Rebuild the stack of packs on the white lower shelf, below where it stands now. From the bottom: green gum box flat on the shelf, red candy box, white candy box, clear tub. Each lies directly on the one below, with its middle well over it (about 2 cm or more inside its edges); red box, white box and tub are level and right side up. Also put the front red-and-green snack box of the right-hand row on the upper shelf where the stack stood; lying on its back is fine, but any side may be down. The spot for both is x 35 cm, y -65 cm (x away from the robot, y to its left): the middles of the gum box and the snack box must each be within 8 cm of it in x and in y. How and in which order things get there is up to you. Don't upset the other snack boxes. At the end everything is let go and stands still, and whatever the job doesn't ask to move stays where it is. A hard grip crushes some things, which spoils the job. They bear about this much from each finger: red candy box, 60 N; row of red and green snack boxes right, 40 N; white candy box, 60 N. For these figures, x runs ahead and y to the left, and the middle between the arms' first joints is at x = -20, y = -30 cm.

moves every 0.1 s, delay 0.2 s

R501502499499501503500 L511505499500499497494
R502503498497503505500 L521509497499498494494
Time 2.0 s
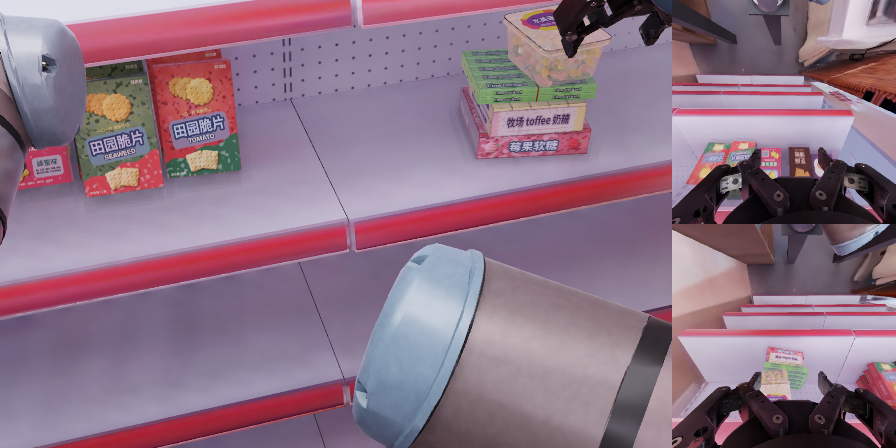C539 R570612461487587548404500473088 L406615414485589544405499470088

R505507495495507511487 L544519495498496487481
R508510493492510516487 L563527492497495482481
R510513490489513522475 L578533490497494477473
R512515488487516527476 L588538489497493474474
R513517487486517530476 L593540488496492473472
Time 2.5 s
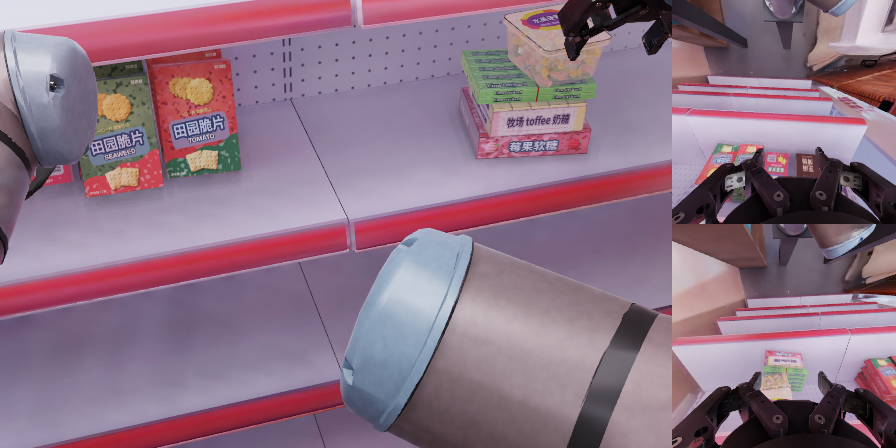C539 R571614460482588545403492478081 L415619413492590543406507467076

R514517487485518532477 L596540488496492472474
R514517489485519532477 L596539494496492470473
R514517491485519533478 L595538499496491469476
R515517496484520533479 L591535512495491466478
R515517500484520533480 L588532522495490464480
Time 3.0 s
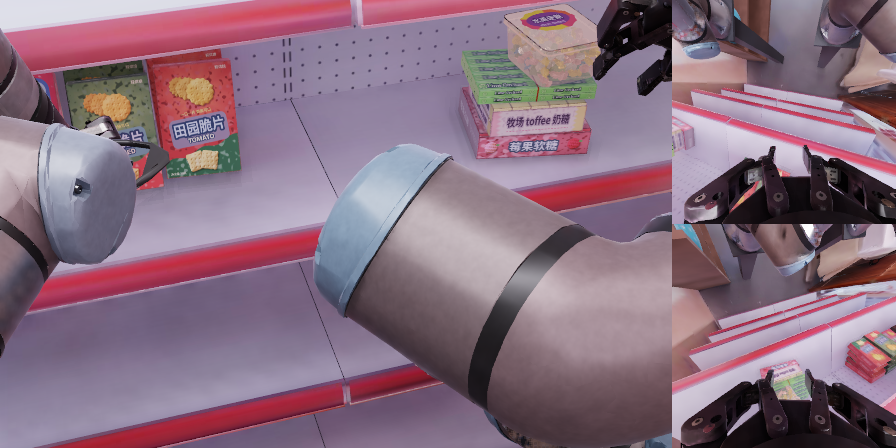C539 R575620456463585536408461498052 L442631410515590540414532459044

R515517506484520533481 L580527537495490463484
R515517510484520533482 L574523548495489462486
R514516517485519532484 L567519557495489461488
R514516522485519532485 L561517563494489461489
R514516527485518531488 L558515567494489460490
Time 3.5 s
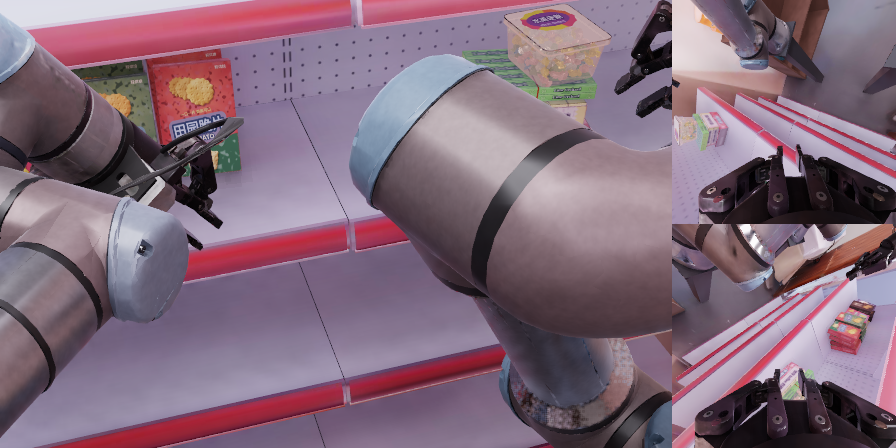C539 R579625456442575532429434525027 L468640419543581540436558450021

R514516531485518531488 L556514569495489460491
R514516536485517530489 L556514570495489461490
R514516540486517529490 L556514570495490461491
R514518546487515526491 L557512573495491465492
R513519550488514524492 L559509577496492468493
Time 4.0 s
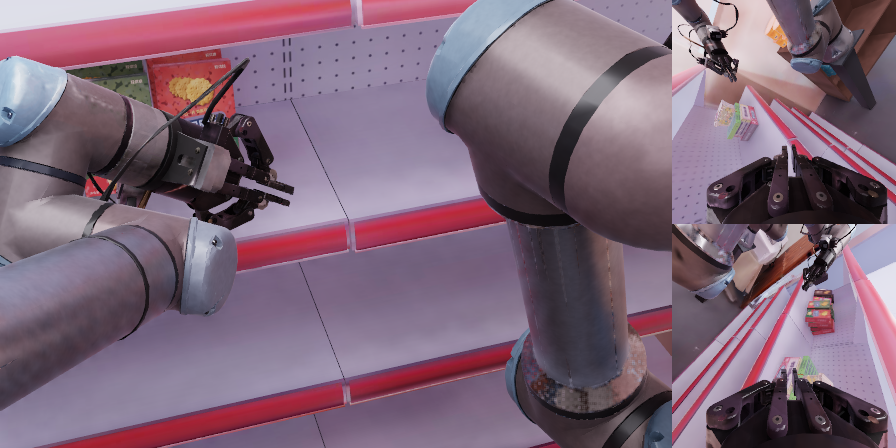C539 R583630464427559534459422547011 L487644440568560543472575440008

R513520556490512520495 L562504582497494476500
R514521561492510517495 L566501586498496482500
R514521566494507512500 L568498589499497488500
R514521570495505509500 L569495592499498493500
R512520568497504507500 L569494593499499496500
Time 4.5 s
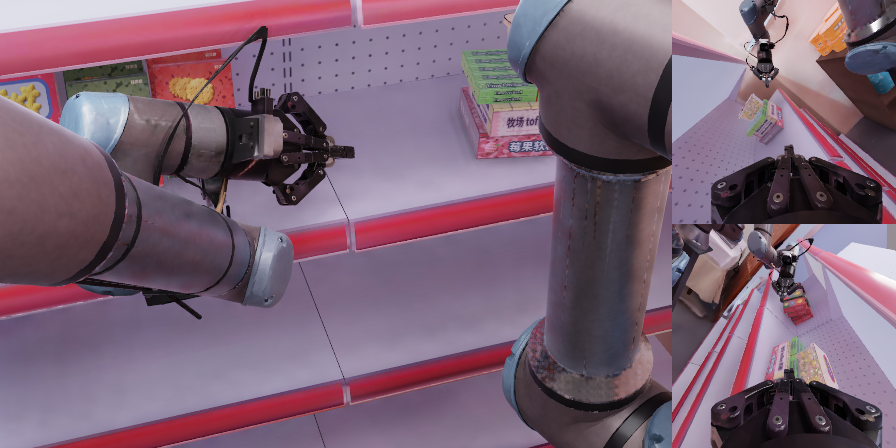C539 R587635480419545539486422560001 L505646464579539547500577436000

R511519566497503505500 L569492593
R509516555498502504500 L560493581
R507513544499502503500 L551494568
R505509530 L535496547
R503505519 L522498529
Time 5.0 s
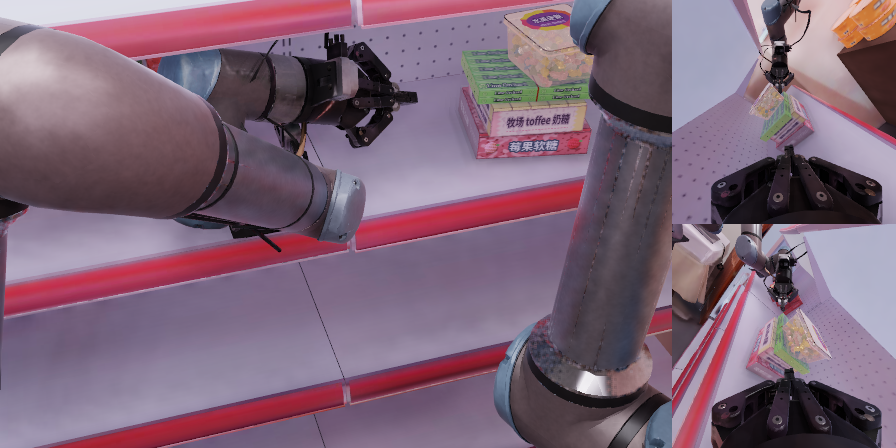C539 R591641499418540541494423564001 L524644491580536548504577436000

R502503510 L512499516
R501501505 L506500508
R501500503 L503500504
L502500502
hold
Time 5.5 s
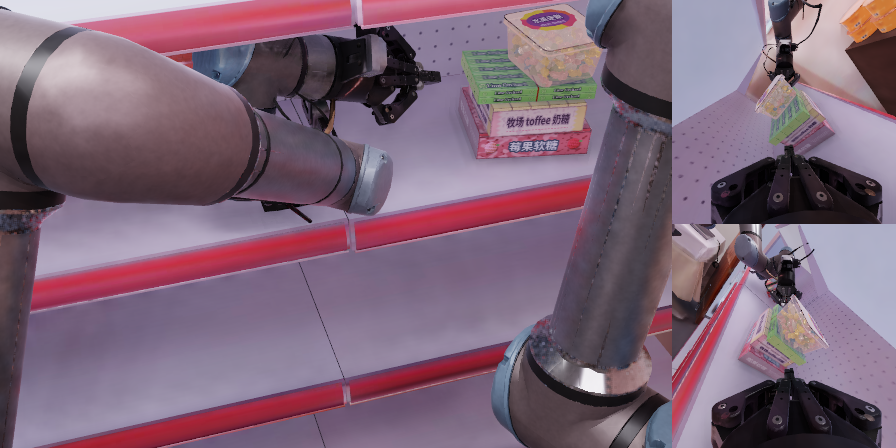C539 R592643505418539541496423564001 L531643500581536548504576436000

hold
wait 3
R489500500500499500500 L509500500500499499499
R479500501500498500500 L518500501500498499499
R470500501 L526500501
R465500501500497500500 L530500502501497500499
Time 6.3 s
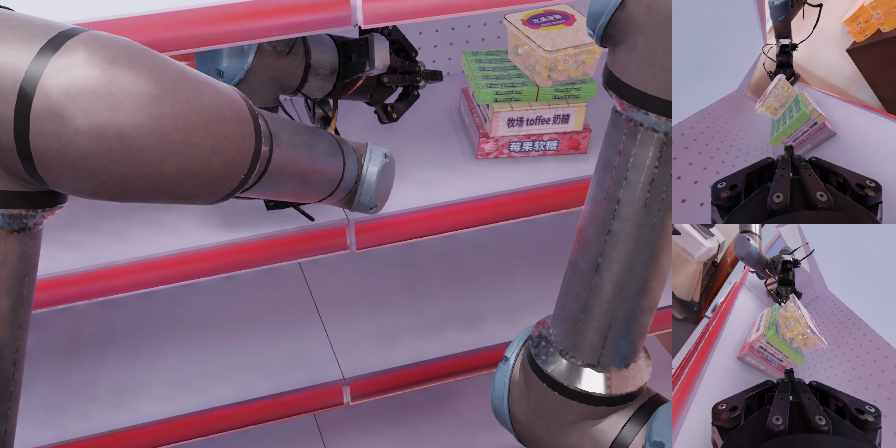C539 R591643505418539541496423564001 L532643501580536548504576435000

R468501500 L528500502
R472501499 L524499502
R481500499 L517499502
R488500499 L511498501
R493498499 L506496501
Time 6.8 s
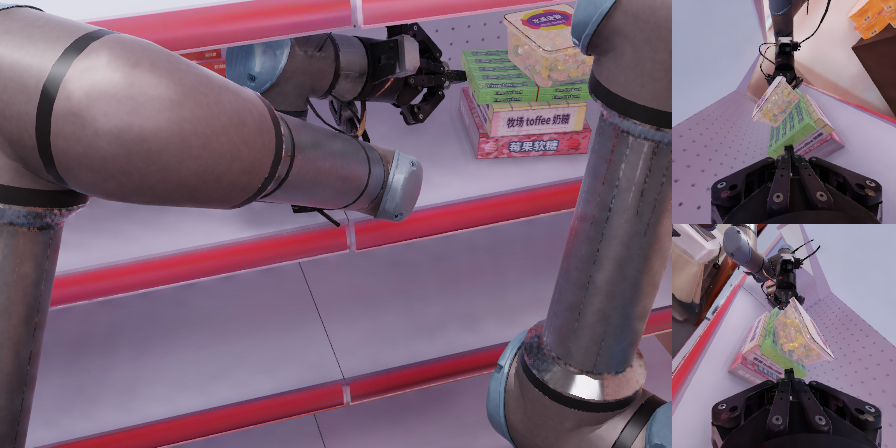C539 R582643506417539539494423564001 L540643501579535550506577436000

R495496499 L504494500
R496494498 L503491499
R496492498 L503489498
R496493498 L503489498
R497495498 L504490498
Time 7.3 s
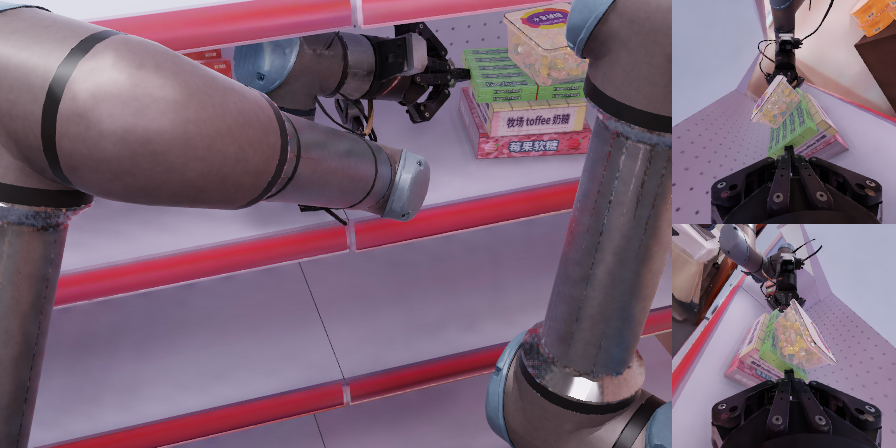C539 R581642506417539539494423564001 L541643502579536551507577436000

R497497498 L504492498
R497499498 L504494498
R497499498 L504495497
R497500498 L504495497
R497500498 L504495497
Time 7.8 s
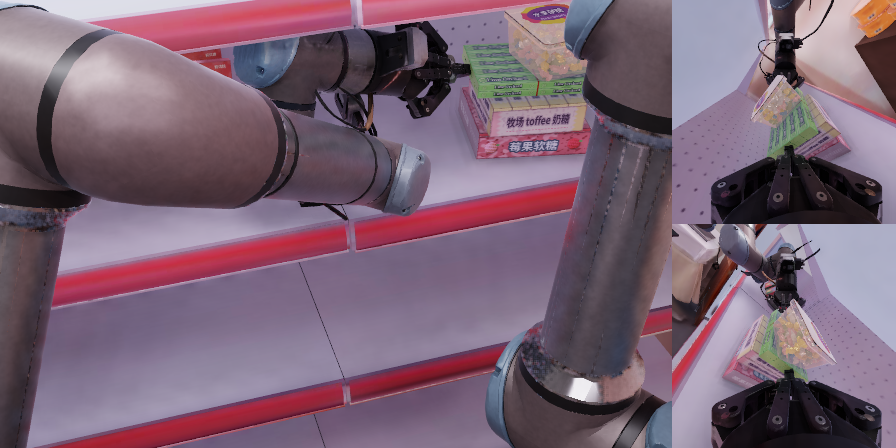C539 R581641506417539539494423564001 L541642502578536551507576436000

R497500498 L504495497
R499500489499498500500 L505495485500500499499
R501499479499496500500 L506495474500498499499
R504499458499492500500 L509495448500495499499
R507498441500489501500 L512495426500492499499
R510498426500486501500 L514495408501489499499
R511497416500485501500 L515495396501487500499
R511496411500484502500 L515495390501486500500
R511495408500483502500 L515495387501486500500
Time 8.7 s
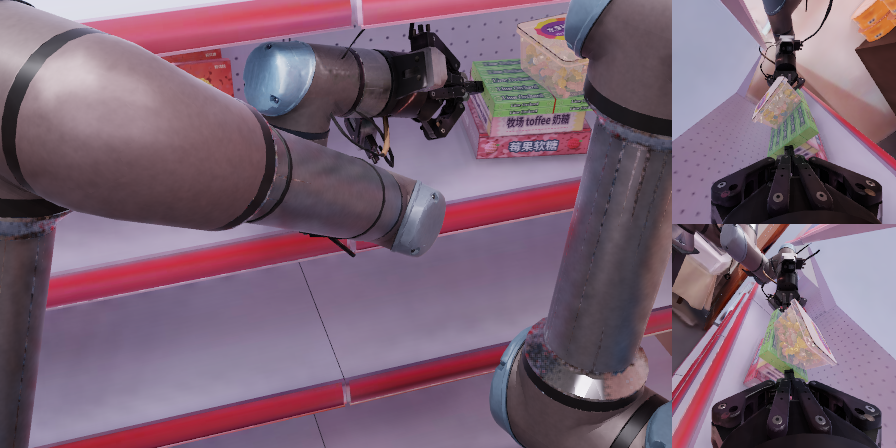C539 R583641493414539532489423563001 L544641487575536556511576436000

R509503409499483502500 L513502389500486499499
R507509411499484502500 L511509393500486499499
R500533427499487501500 L505532414500489499500
R494554443500491501500 L500553434500492499499
R489575461500495501500 L494573458501495500500
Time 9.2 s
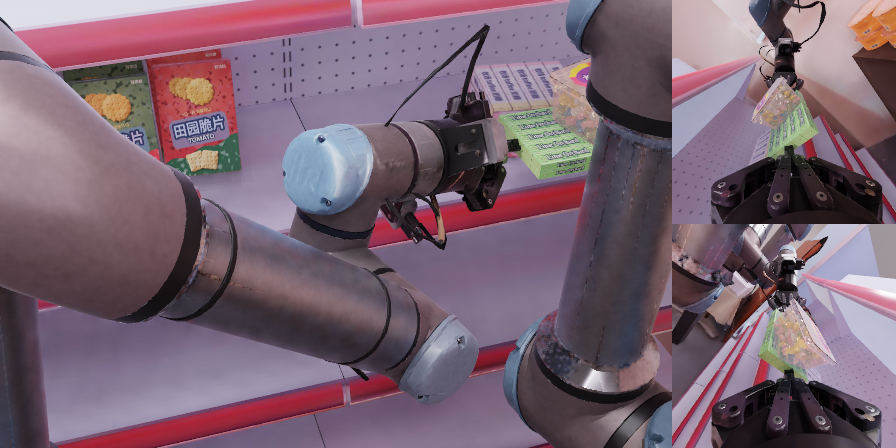C539 R587641467409539517479424561001 L549641454566536566520576439000

R486589475 L490587475
R484597484 L487596486
R482602489 L486600491
R481603492500500500500 L485602494
R480604493 L484603495
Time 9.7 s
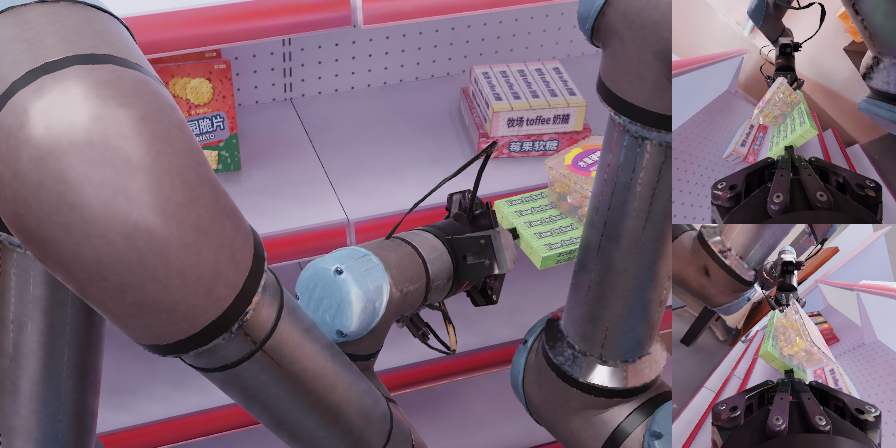C539 R585663456408538513476423560001 L548663441562535570524577440000

R480604494 L484603496
R479604493500501500500 L483604497
R479605494 L483604497
R480605494 L483604498
R481598505500505499500 L484597511499501501500
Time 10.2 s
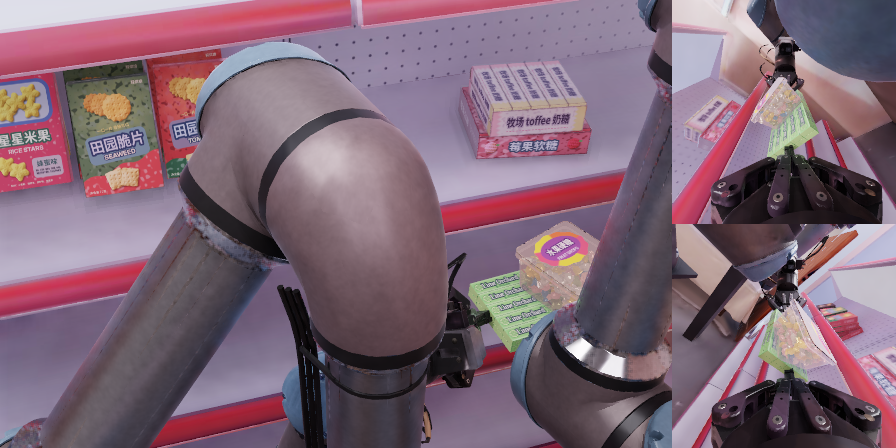C539 R581695455409539513476423559001 L544695440561536570523577441000

R483591515500509498500 L485590525498501503499
R487568525500512497500 L488568536498501505500
R490548530501513496500 L491548542498500506500
R493528524500510497500 L495529534499500505499
R494515516500506498500 L497515524499500503499
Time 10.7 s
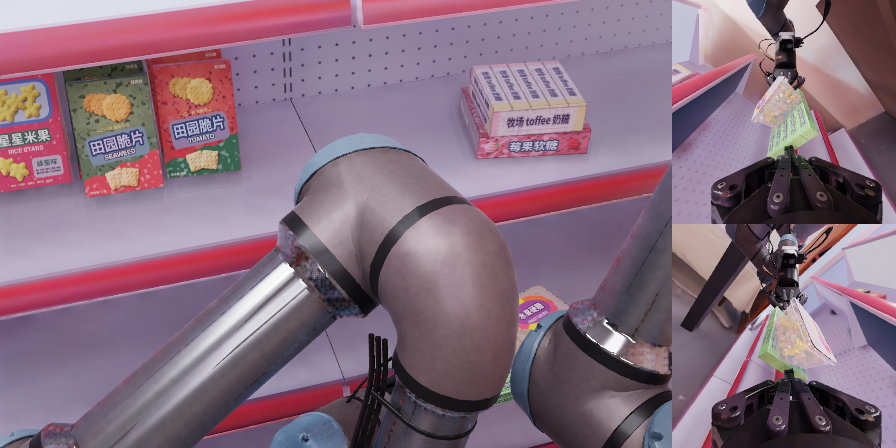C539 R577723458411541520478423560001 L539723444561538570521577439000

R495507508500503499500 L499507514
R496503502 L500503507
R496501499 L501501503
R496500498
R496500497
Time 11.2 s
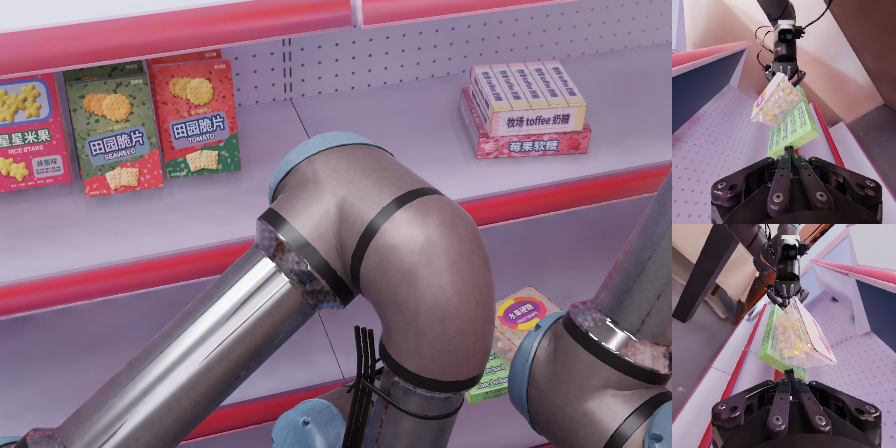C539 R576728463414543526480423561001 L538728451559541569519577439000

R496500497
R496501505499503500500 L501500511500500501500
R497502514500506499500 L501501521499500502499
R497505532500512497500 L500504544499500506500
R498508548501518495500 L500504563498500508500
R498509561501522493500 L500506581498500510500
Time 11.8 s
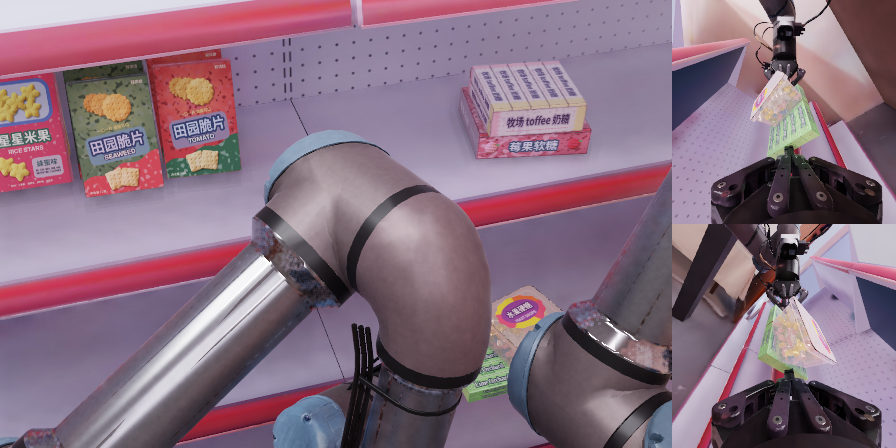C539 R576729465415544529481423561001 L538729453559542569518576438000

R497510570502526492500 L500507592498500512499
R496509572502527491500 L501507596498500512499
R495508573502527492500 L501506597498499513499
R494508561501523493500 L500506581499500510500
R494508552501519495500 L500506566499500508500
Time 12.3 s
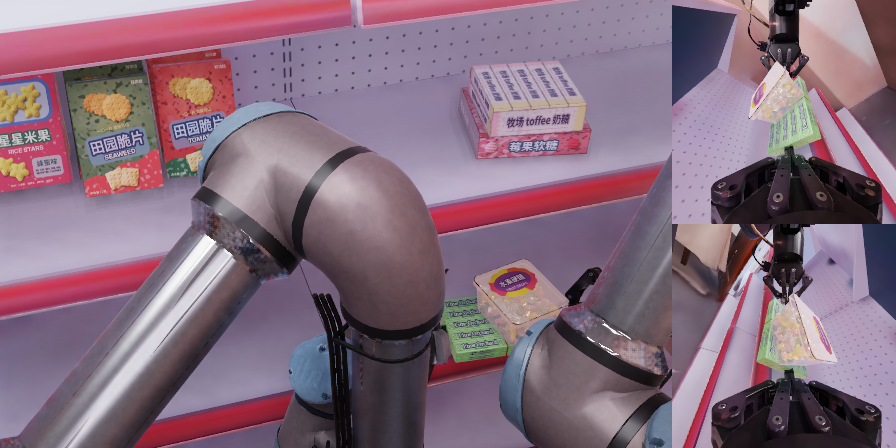C539 R577732484428550547488424564001 L537733477553550569510576436000

R494509538501514497500 L500506545500500505499
R494510526501509499500 L500509530
R495509514500504500500 L501508517
R495507507 L502505509
R496504503 L503502504
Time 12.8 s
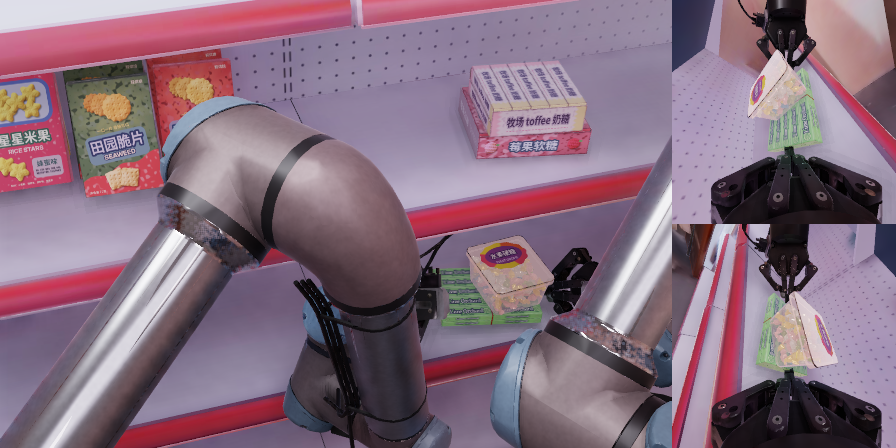C539 R577735498440553560496423564001 L536735495547555569504576436000

R496502501 L503500501
R496501499 L504499500
R496501499 L504498500
R496501498 L504498499
R496501498 L504498499
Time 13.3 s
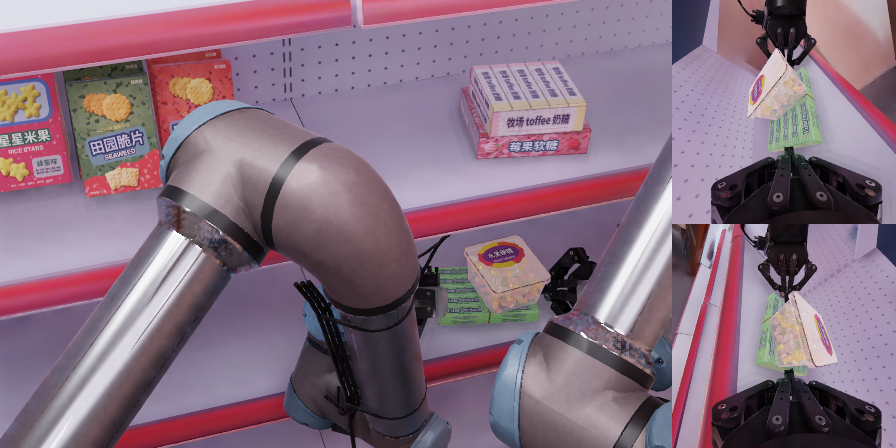C539 R577736500441554561496423564001 L535737497547556569504576436000

R502499499 L497496499
R507498499 L491495499500501498500
R511495502499496502500 L490487498498498493500
R515491506499492504500 L490479499496495488500
R516488510499488506500 L496478497494491483500
R514486513498485508500 L505479493493489481499
R513485514498483509500 L514484488493489480500
R511484515498481510500 L522489484493489480499
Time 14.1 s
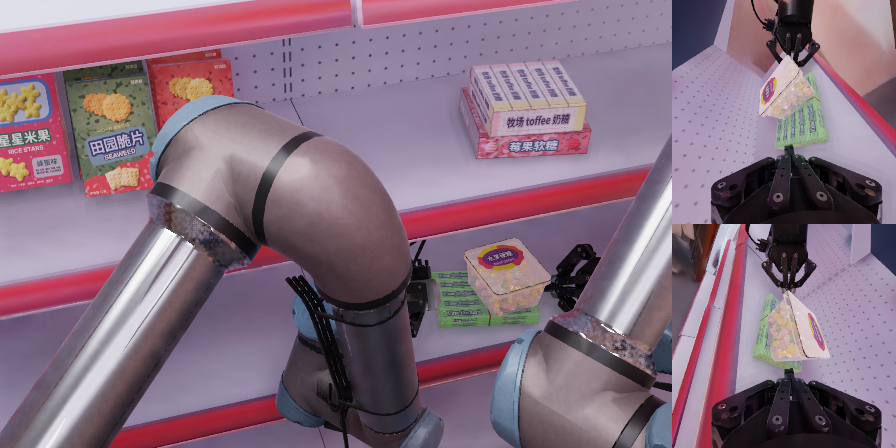C539 R579735501436552556495424565001 L534733497549554569512574434000

R510484513498482509500 L526494482494490482500
R508485512498484508500 L527499481495491484499
R505488508499489506500 L520502485496494489499
R503492505499493504500 L514502489497496493499
R502495502500496502500 L507501493498498496500
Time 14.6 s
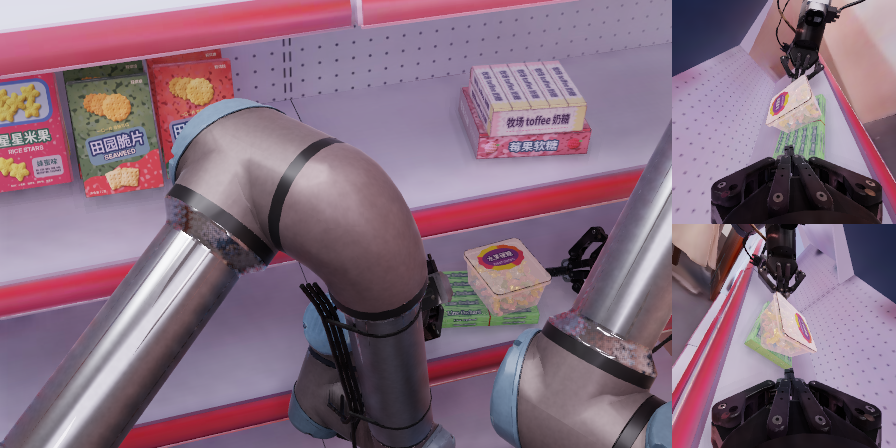C539 R583732505422547542490425566001 L540730492552548571533565432000

R501497501 L503501496
L501500498
hold
hold
hold
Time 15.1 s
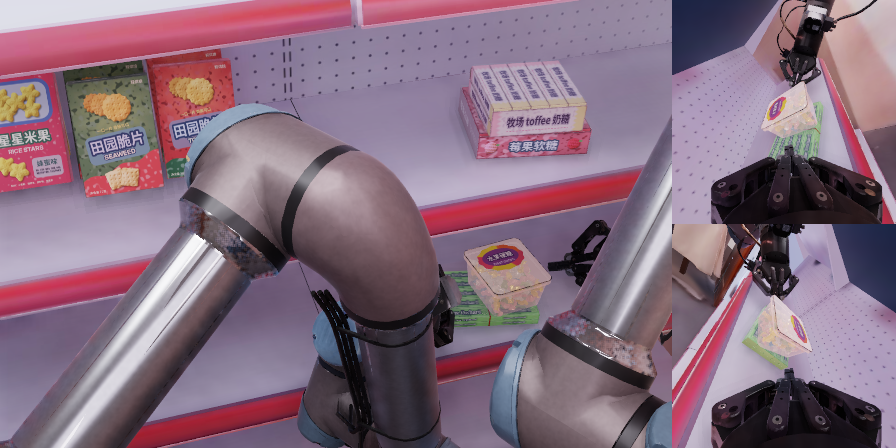C539 R583730506419545538489425565001 L543730490552547571538562431000

hold
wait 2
R491501496 L509500502500499499500
R483501491500498500500 L519500504
R476500488 L526500505
R473500487 L530501506499498498499
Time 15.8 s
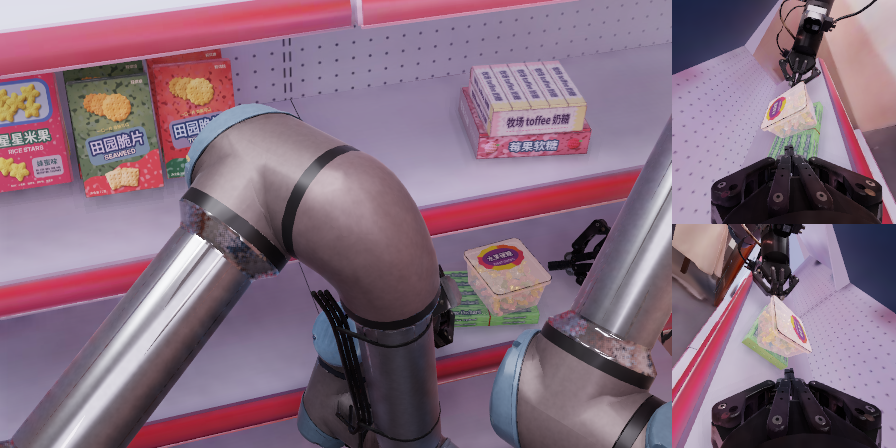C539 R583730506419545538489425565001 L543730490552547571539561431000

R475500488 L528501506
R478500490 L524501506
R485499493 L517500505
R490499496 L511499503
R495498498 L506498502
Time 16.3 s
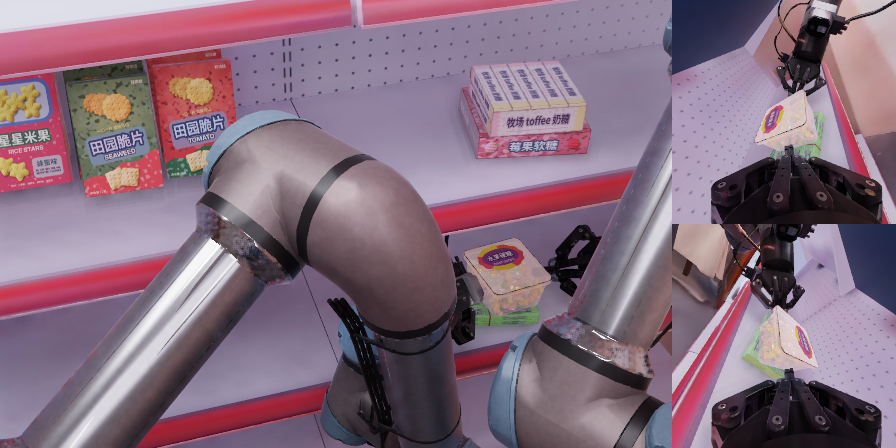C539 R576730502419545537487425565001 L551730492552547572541560431000

R497496499 L503496501
R497495498 L503493500
R497493498 L503491500
R497495498 L503490500
R497497498 L503492500
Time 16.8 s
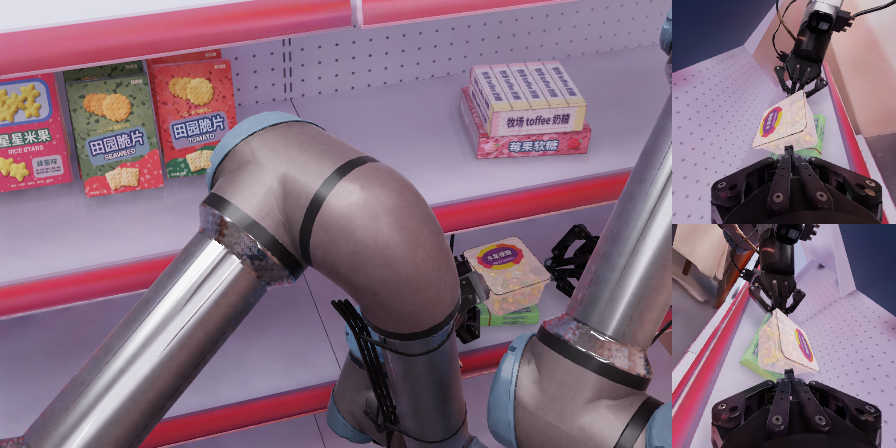C539 R575729502419545537487425564000 L552731492551547572541560431000

R497498498 L503494500
R497500498 L503495500
R497500498 L503496500
R497500498 L503496500
R497501498 L503496500
R497501498 L503496500
R498499487499498502500 L504495489501502499499
R498498475498496505500 L504493478501504498499
R499494450498492509500 L506489454503507495499
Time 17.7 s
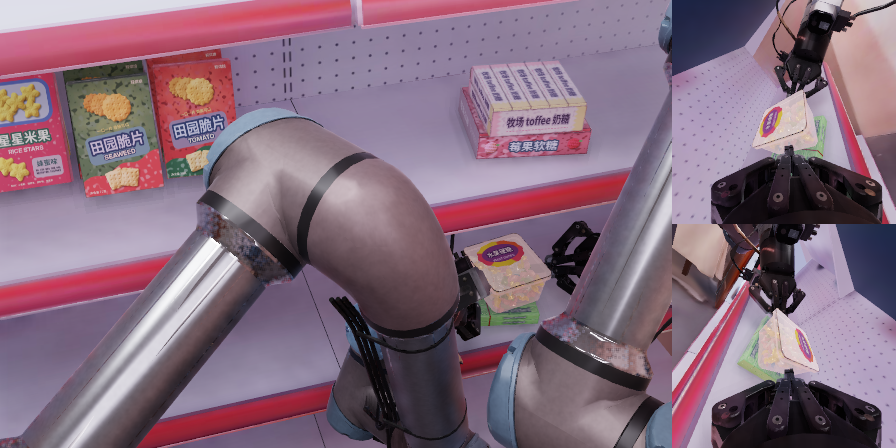C539 R575728502419545537487425564000 L552729492551547572541560431000

R500491430497489513500 L508486434504509493500
R500488412497486516500 L508483418505511492499
R500485402497484518500 L508481407505513491500
R500478398497483520500 L507475403505513490499
R500471397497482521500 L506469402505514489499
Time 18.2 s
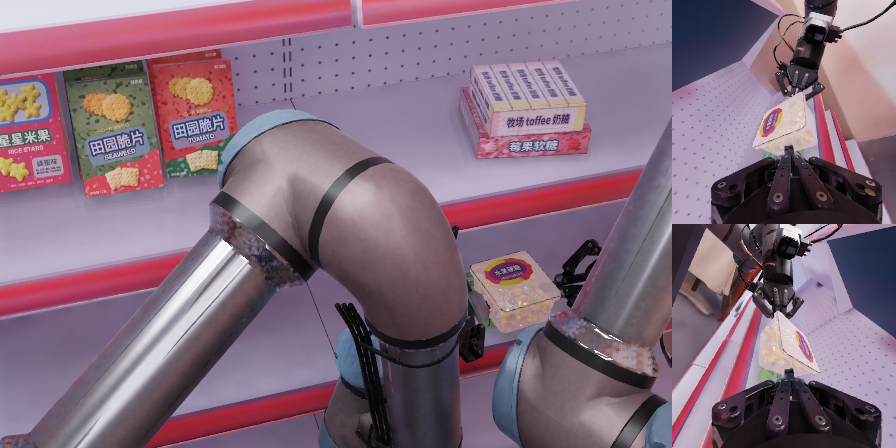C539 R576726487413539529488425565000 L553727478558543569539560430000

R499450413498486517500 L505449418505512490499
R498432429498490514500 L503431435504511492499
R497414452499494509500 L502414456503508494499
R496403468499498506500 L501403472502507495499
R495397480499499504500 L500396483502506496500
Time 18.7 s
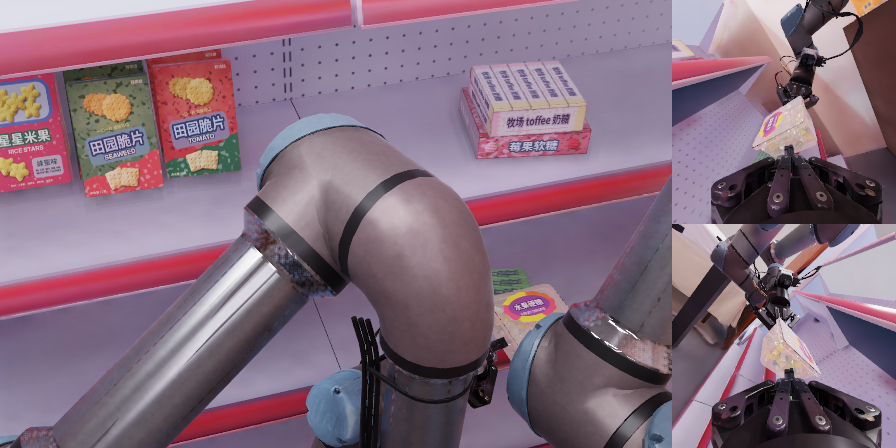C539 R577715460404524514491425565000 L554716452570534563536560429000

R495394486 L499394489502505497499
R495393489 L499392492501505497499
R494392490499501502500 L498391493501504497500
R494391491 L498391494501504497499
R494391491 L498391494501504497499
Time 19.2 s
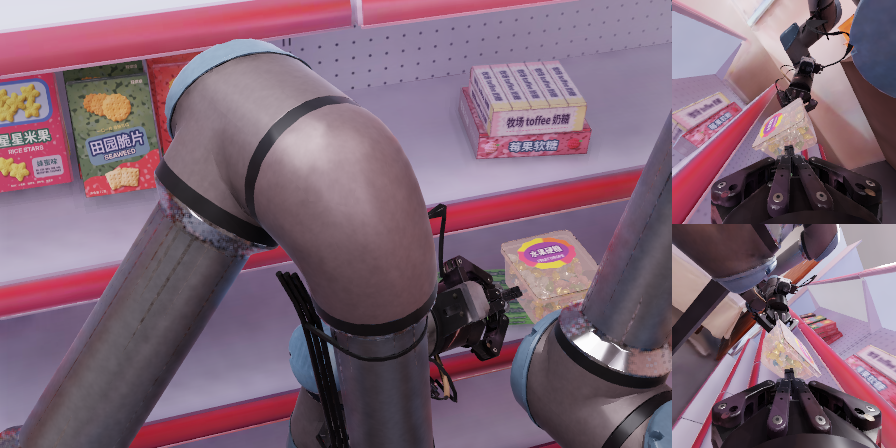C539 R577685454403520513493425565000 L554686447574530560534560428000

R494391492 L498391495501504497499
R494391494500501501500 L498391497501505497500
R495404511500503500500 L497403515501506498500
R495416528500506499500 L496415532501506498499
R496442553500509498500 L496440558501507499499
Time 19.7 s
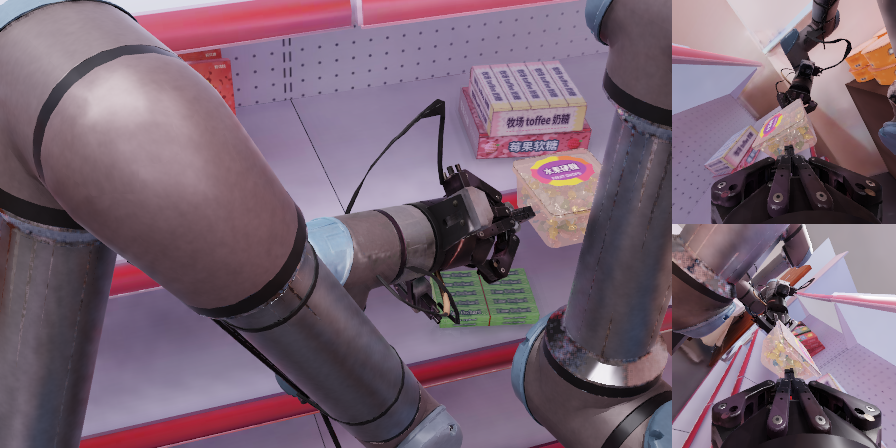C539 R576653453403520514494425566000 L554654446578527557533560427000

R496463573499511497500 L495461578501507499499
R496480587499513496500 L495478593500508500500
R496492595499514496500 L495491602500508500499
R496497599500514496500 L495497606500508500500
R495500600500514496500 L495500608500508500499
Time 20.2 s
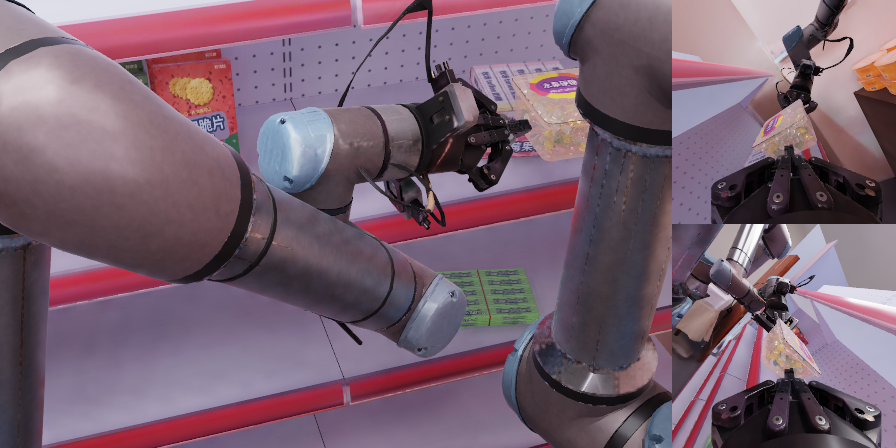C539 R575636469406523523498425566000 L552637464581526552528560425000

R495503588500512496500 L496504595500507500499
R494505576500510497500 L497506582500506501500
R494507554500507498500 L497509558500504501500
R495510537500504499500 L498511539500503500500
R496508521 L500509523
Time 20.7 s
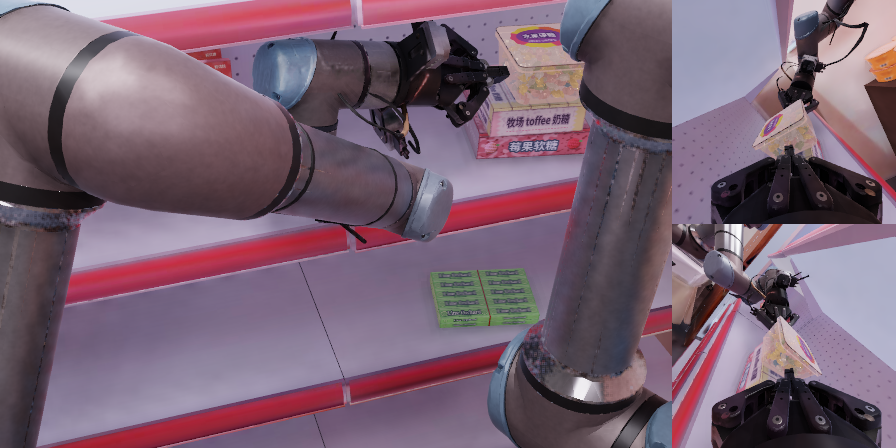C539 R574637497411528536503425566000 L551637493585526546522560423000

R497507511 L501507512
R497505505 L501504506
R497503502 L501502502
R497502501
R498501500
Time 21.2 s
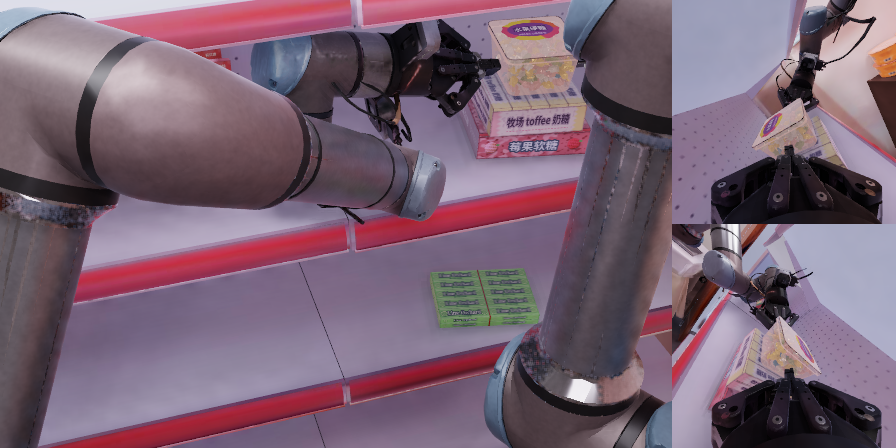C539 R574639504412528539504424565000 L550640501586526544521560423000

R498501500 L502499500
R498501500 L502499499
R506500501 L494499498500500501499
R514499502499501500500 L485498497
R530503504498503496500 L469503496501498507499
R545507506498505492500 L454507495502495511500
R549520505497508487500 L451519496503492518500
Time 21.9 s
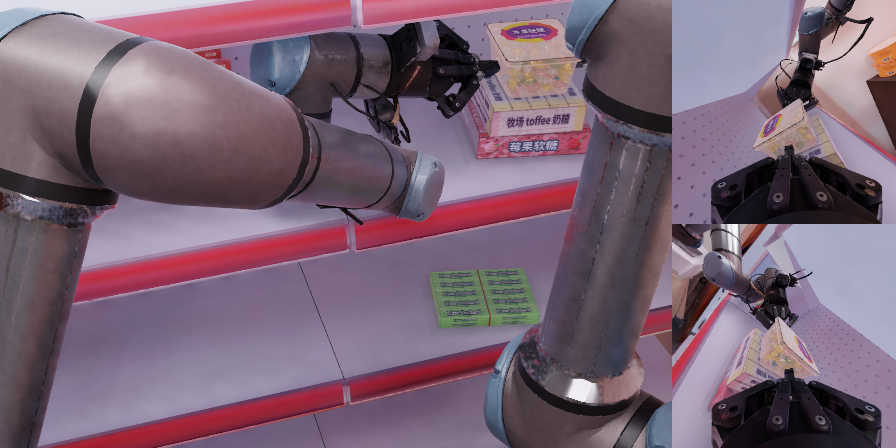C539 R574639504412529539504425566000 L549640501586527544521560423000

R548532505496510483500 L452530496503489523499
R539544502496512480500 L461542498504487527499
R530553500496513478500 L470550499504486529499
R521551499496512480500 L480548499504488527499
R515547498497511482500 L485544499503489524499
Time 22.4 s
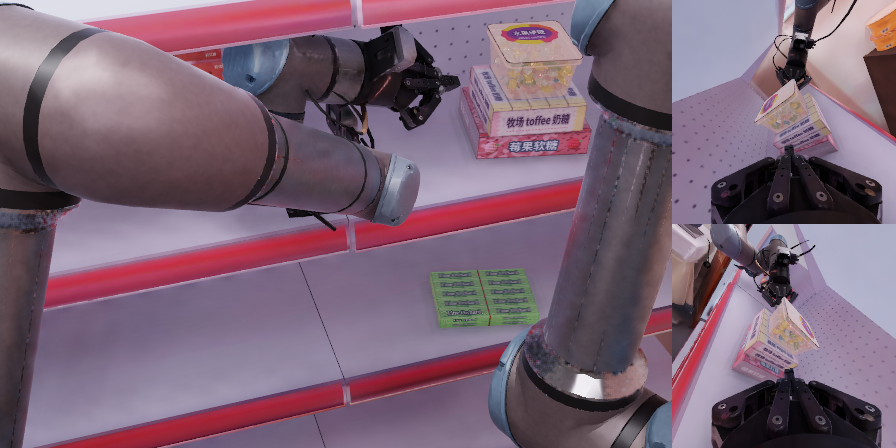C539 R587646506420542544499426568000 L536647500575541552516566426000

R509533499497508487500 L490531499502493517499
R505521499498505492500 L494520499502496511499
R502512499499503496500 L497510499501498506499
R501506499 L498504499501499503500
R500503500
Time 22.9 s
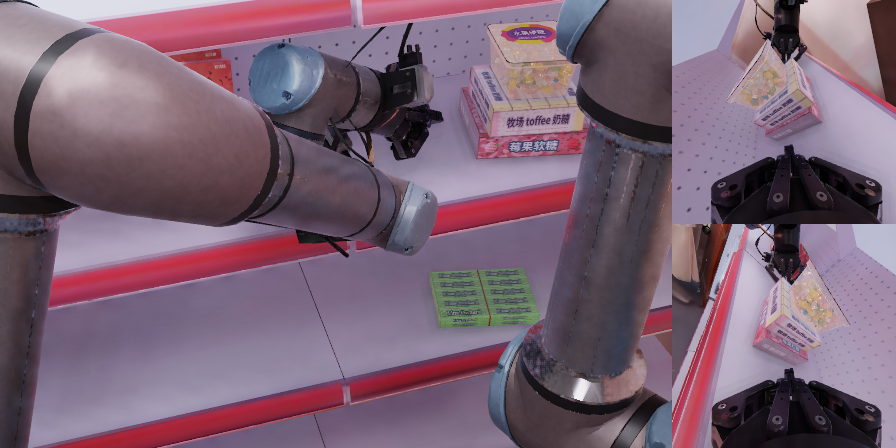C539 R592658505433555550493429570000 L532659500559554560508570429000

hold
hold
hold
hold
hold
